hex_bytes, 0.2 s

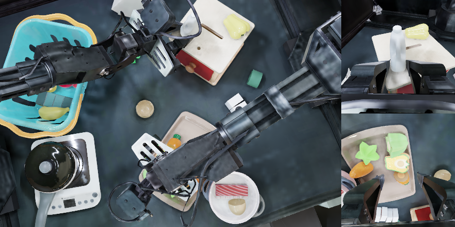R -10 634 0, -6 100 7, -71 -9 70, 61. L 34 581 288, 75 44 49, 55 -1 -83, 25. Camera 707, 0 99 17, 100 0 0

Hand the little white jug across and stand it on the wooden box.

8048008048008008000007F77FB800800800800FFF
